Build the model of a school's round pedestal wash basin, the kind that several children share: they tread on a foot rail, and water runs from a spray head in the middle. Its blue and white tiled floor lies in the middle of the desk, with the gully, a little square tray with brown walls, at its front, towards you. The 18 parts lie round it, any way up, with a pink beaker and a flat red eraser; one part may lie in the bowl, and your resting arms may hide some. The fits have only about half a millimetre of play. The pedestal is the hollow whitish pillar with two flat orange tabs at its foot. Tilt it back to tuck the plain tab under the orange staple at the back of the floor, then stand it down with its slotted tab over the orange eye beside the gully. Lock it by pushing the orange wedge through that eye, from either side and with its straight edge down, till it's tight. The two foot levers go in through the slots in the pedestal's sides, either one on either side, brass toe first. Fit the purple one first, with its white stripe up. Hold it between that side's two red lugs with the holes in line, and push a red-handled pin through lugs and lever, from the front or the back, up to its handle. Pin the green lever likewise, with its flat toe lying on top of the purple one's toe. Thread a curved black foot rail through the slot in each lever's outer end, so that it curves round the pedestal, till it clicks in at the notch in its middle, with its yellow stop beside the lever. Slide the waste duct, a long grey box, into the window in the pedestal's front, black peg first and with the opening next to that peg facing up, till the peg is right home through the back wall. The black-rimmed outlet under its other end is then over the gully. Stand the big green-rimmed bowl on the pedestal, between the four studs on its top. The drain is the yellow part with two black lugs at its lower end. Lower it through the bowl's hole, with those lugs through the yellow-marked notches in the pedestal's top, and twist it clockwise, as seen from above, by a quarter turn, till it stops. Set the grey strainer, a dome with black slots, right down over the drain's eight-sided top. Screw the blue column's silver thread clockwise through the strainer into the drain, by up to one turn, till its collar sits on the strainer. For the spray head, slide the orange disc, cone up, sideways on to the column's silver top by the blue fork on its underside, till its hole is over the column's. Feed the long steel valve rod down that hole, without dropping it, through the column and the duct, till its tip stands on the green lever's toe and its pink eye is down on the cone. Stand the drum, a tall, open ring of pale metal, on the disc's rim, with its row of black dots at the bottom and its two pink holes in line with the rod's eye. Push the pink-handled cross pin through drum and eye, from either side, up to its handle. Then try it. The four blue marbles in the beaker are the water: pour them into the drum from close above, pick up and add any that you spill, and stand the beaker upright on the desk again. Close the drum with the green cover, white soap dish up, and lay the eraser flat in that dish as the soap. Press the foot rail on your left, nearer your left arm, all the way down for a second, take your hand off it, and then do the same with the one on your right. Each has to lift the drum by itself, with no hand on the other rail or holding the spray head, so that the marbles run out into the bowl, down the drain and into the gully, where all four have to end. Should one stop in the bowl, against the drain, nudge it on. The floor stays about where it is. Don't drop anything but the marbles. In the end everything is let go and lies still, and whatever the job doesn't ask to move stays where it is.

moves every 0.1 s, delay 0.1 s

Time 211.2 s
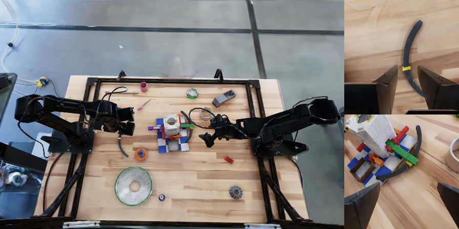C565 R541739337437572529565529570079 L436747339499600502598501482027

R487494496 L500507500
R487494497502499498500 L501506500
R492496498 L500504500
R491495498 L500504500499500500500
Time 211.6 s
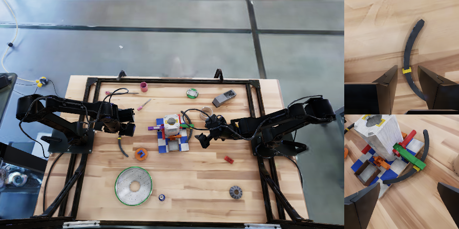C565 R536736336438573530565526572079 L436750339499600502598501482027

R489496497502499498500 L500504499
R486494497502499498500 L500504499
R486494497502499498500 L500504500
R487494497 L500505500
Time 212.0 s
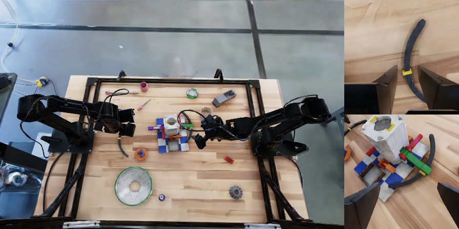C565 R531735335440573531565523573079 L436751339499600502598501482027

R490495497501499499500 L500504500
R490495497502499498500 L500503500
R488495498502499498500 L500503499
R486494497502499498500 L500503500
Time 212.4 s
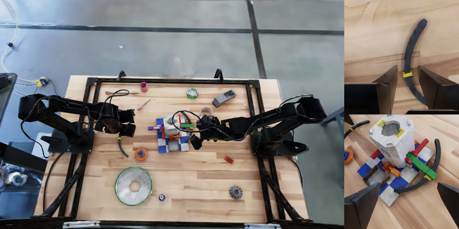C565 R527732334441574532564519574079 L435752339499600502598501482027

R487494497 L500503500
R487494496502499498500 L501503500
R487494497502499498500 L500503500
R487494497502499498500 L501502500
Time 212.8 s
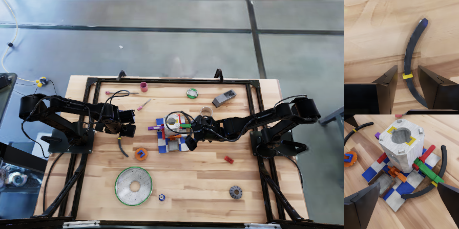C565 R522730333443575533564516575079 L436754339499600502598501482027

R487494497502499498500 L501502500
R486494496 L500503499
R487494496502499498500 L500503500
R487494497502499498500 L500503500
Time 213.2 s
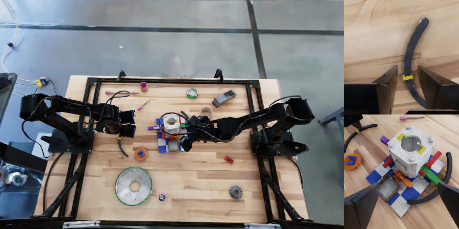C565 R516728332444576534563513576079 L436755339499600502598501481027

R487493497502499498500 L501502500
R492496498
R492496498501499499500 L500501500
R489495497 L500502500
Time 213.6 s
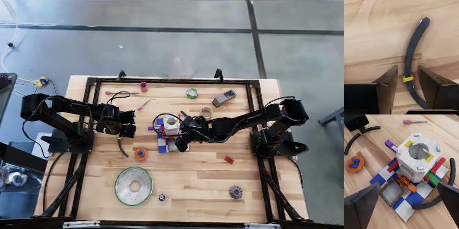C565 R512726331445576535563510577079 L436755339499600502598501482027

R486493496502499499500 L500502500
R487493497502499498500 L500502500
R487493497502499498500 L500503500
R490495498 L500502500
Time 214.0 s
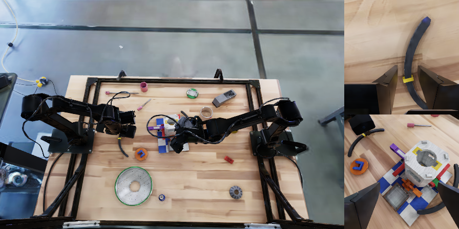C565 R507723330447577536562507578079 L436756339499600502598501482027

R490496497501499498500 L500502500
R488494497502498498500 L499503500
R487492497502499498500 L500503500
R488494496502499498500 L500502500
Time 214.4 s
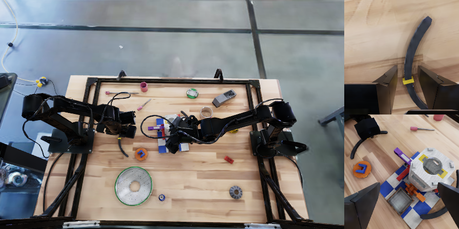C565 R502721330448577536560503580079 L436757339499600502598501482027

R492496498
R493497498
R492497498501499499500
R491496498
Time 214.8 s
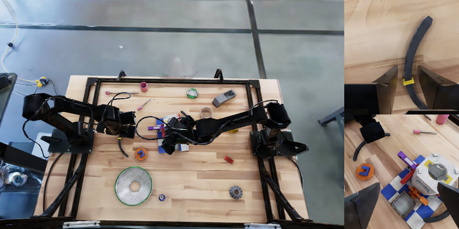C565 R499720329449578537560502580079 L436757339499600502598501482027

R491496499501499499500
R493496498
R495498498501500499500
R495498498501500499500
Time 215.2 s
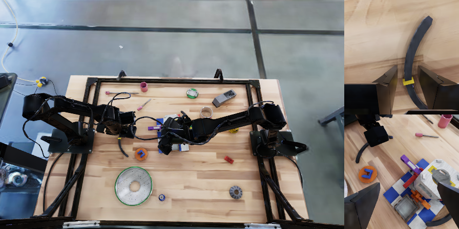C565 R496719328449578537559500581079 L436757339499600502598501482027

R495498498
R495497499501499499500
R495499499
R496498499
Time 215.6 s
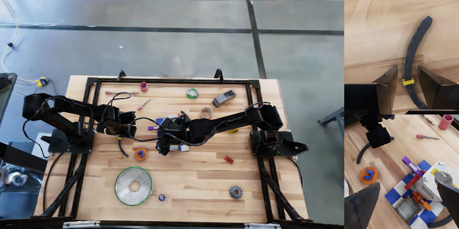C565 R494718328450578538559498581079 L436757339499600501598501482027

R496499499
R496498499501500499500
R496498499
R496497499
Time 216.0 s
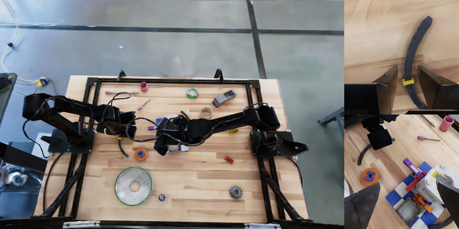C565 R492717327451578538559497581079 L436757339499600501598501482027

R496498498501499499500
R496498499
R496498499
R495499499
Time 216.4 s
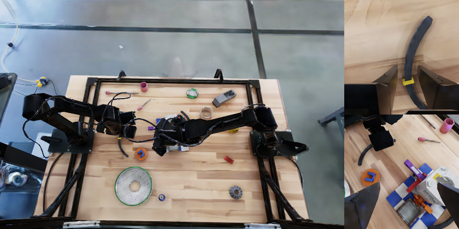C565 R491716327451578539558496581079 L436757339499600501598501482027

R496499499
L500501500500500500473
L500501500500500500473
L499500500500500500484
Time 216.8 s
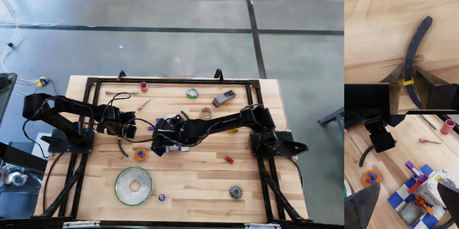C565 R490716327451578539558496581079 L436757339499600501598501482009

L500500500500500500492
L500500500500500500492
L501500500500500499492
hold
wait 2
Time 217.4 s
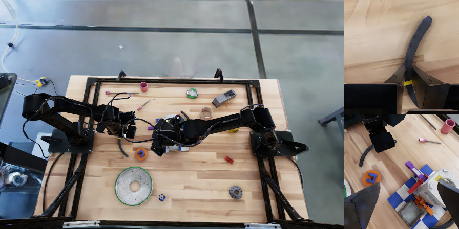C565 R490716327451578539558496581079 L436757339499600501598501482009

hold
L500495500
L500489500
L504479502500501500492
L506472503500503500492
L515476507501508500492
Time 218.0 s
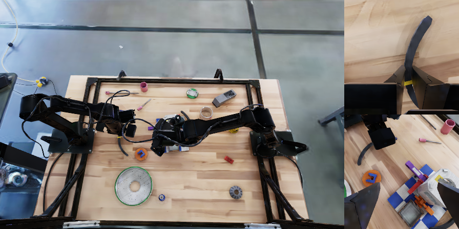C565 R490716327451578539558496581079 L437750339499600501598501480009

L521484510501513500492
L529489514501516500492
L531490516501518500492
L532492518501519500492
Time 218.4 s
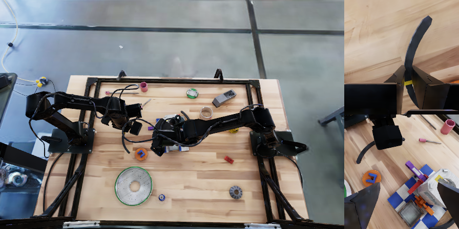C565 R490716327451578539558496581079 L447745343499600502592501460009

L532493519501520500492
L520496512500512500492
L519496512500512500492
L525496516501515501492
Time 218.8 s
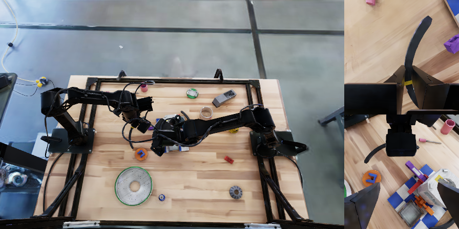C565 R490716327451578539558496581079 L457743349499600502582502443009

L532495520501519500492
L532496520501519500492
L519497513500512500492
L520497512500512500492
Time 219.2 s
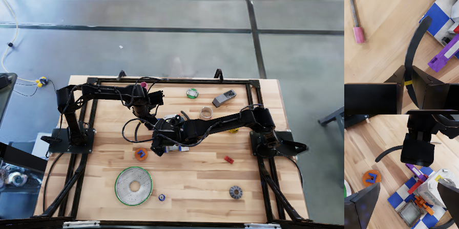C565 R490716327451578539558496581079 L469742355500600502565502424009

L525497516500514501492
L522496514501512500492
L522497514501512500492
L526497517500513500492
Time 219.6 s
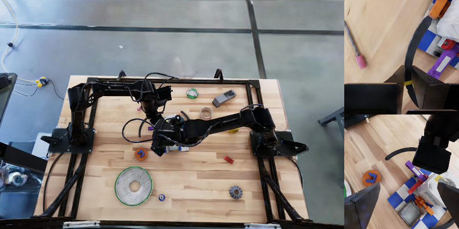C565 R490716327451578539558496581079 L477741360499600502553502415009

L525496516500513499492
L524496516500512499492
L528497519500513500492
L521498515500511500492
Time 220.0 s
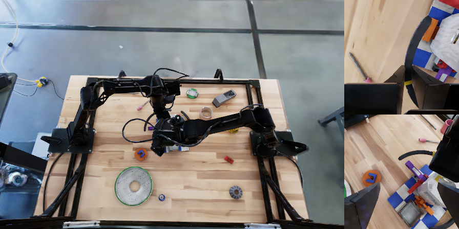C565 R490716327451578539558496581079 L489740366501600502536502407009

L518499514500511500492
L520501515500511500492
L515500512500509500492
L510502510500506500492
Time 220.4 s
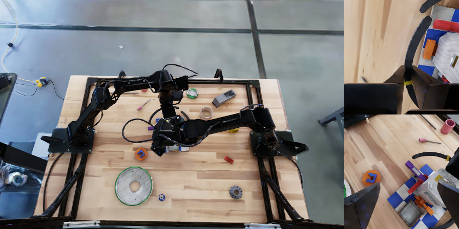C565 R490716327451578539558496581079 L495741371500600501522501402009

L511504510500506499492
L508503507500505500492
L501507503500500500492
L497510500500496500492
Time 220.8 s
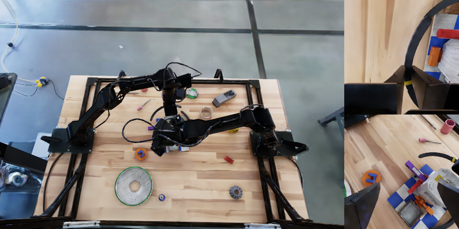C565 R490716327451578539558496581079 L498743374500600501517501401009

L498508500500496500492
L498506500500497500492
L498505500500497500492
L497506501500497500492
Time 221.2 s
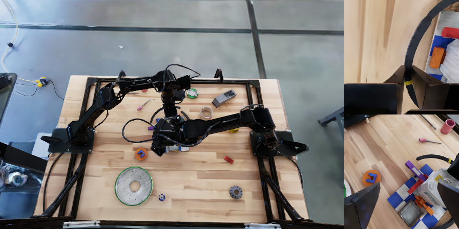C565 R490716327451578539558496581079 L497746373500600501522501402009

L498504500
L498504500501498500492
L498504500500497500492
L498504500
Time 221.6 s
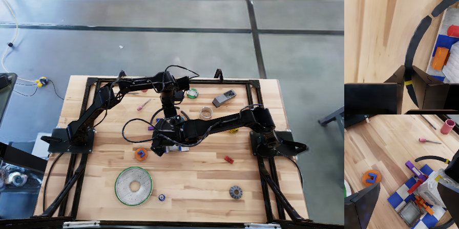C565 R490716327451578539558496581079 L496748373500600501525501403009

L498503500500498499492
hold
hold
hold
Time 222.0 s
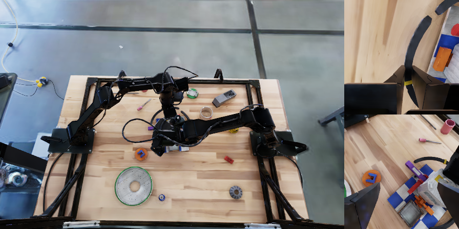C565 R490716327451578539558496581079 L496749373501600501527501404009

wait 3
L498499499500499500492
L497500498500497500492
L497500498500497499492
L496500498500496499492
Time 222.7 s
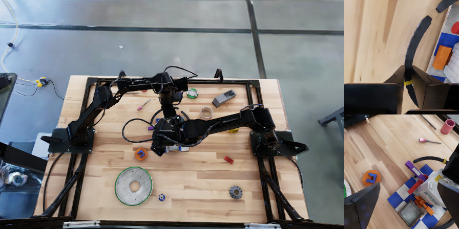C565 R490716327451578539558496581079 L495749373501600501530501405009

L495500498500495500492
L495500499500494500492
L496500499500495500492
L496500499500496500492
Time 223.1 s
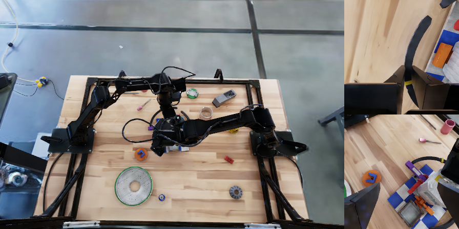C565 R490716327451578539558496581079 L493749372501600501536501407009

L495501498500495500492
L496500498500494500492
L496500498500495500492
L496500499500495500492
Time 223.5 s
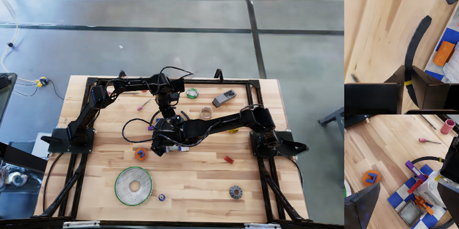C565 R490716327451578539558496581079 L491748372501600501542501409009

L495500497500495500492
L496500497500495500492
L496500498500495500492
L496501498500495500492
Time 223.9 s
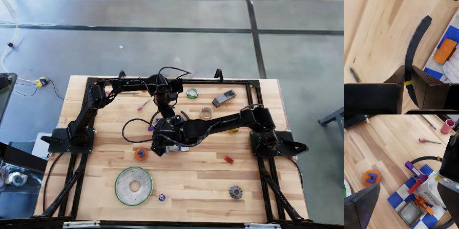C565 R490716327451578539558496581079 L489748371501600502548501412009

L496500497500495500492
L495501497500495500492
L496501497500495500492
L497501497500495500492
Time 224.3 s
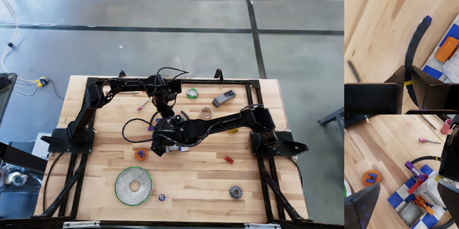C565 R490716327451578539558496581079 L488749370501600502554501416009

L496500497500495501492
L496500496500494501492
L496500497500495500492
L496500497500495500492
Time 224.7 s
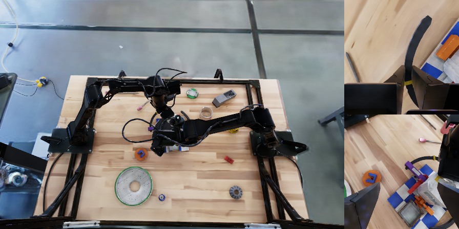C565 R490716327451578539558496581079 L486748369500600502561502420009

L497500497500495500492
L496500496500494500492
L497500497500495500492
L497500497500496500492
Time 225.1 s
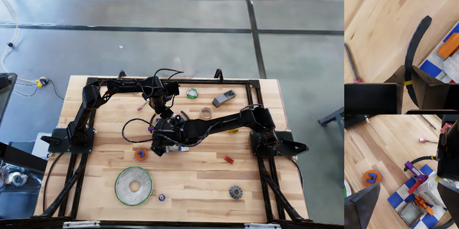C565 R490716327451578539558496581079 L485748368500600502566502425009

L497500496500495500492
L496500496500494500492
L497500497500495500492
L497501496500496500492
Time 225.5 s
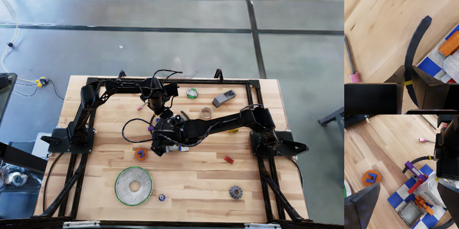C565 R490716327451578539558496581079 L483748367500600503571502430009

L497501496500495500492
L497500495500494500492
L497500496500495500492
L497501497500495500492
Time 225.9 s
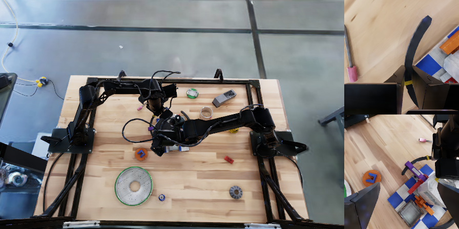C565 R490716327451578539558496581079 L482748365500600503576502435009

L497500496500495500492
L497500495500495500492
L497501496500495500492
L497501497500495500492
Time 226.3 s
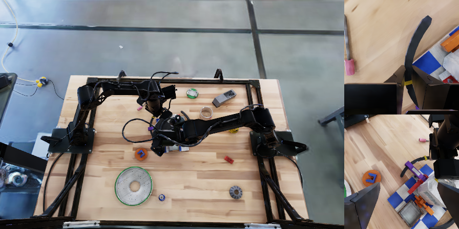C565 R490716327451578539558496581079 L481749364500600503580502440009

L497500496500495500492
L498500496500495500492
L498500496499495500492
L498500496500495500492
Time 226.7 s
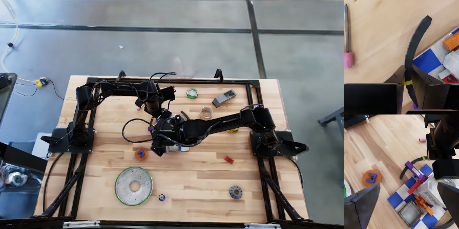C565 R490716327451578539558496581079 L480749362500600503584502446009

L497501496500495500492
L497501495500495500492
L498500496500495500492
L498500495500495500492
